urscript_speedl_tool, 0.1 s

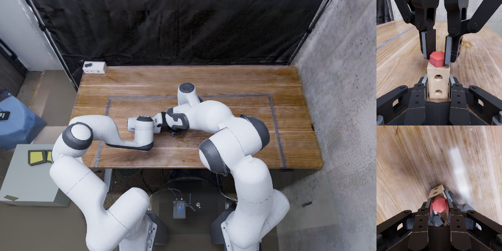R -10 1160 631, -1 100 2, -33 1 -94, 23. L -22 1216 630, 93 33 14, 15 -1 -99, 28. Camera 1246, 0 89 46, 100 0 0

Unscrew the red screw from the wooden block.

speedl(in_tool([0.002, 0.001, -0.011, 0.01, 0.00, -1.28]), a=5) # right
rq_move(254) # right
speedl(in_tool([0.000, 0.000, 0.000, 0.00, 0.00, 0.00]), a=5) # left
rq_move(254) # left
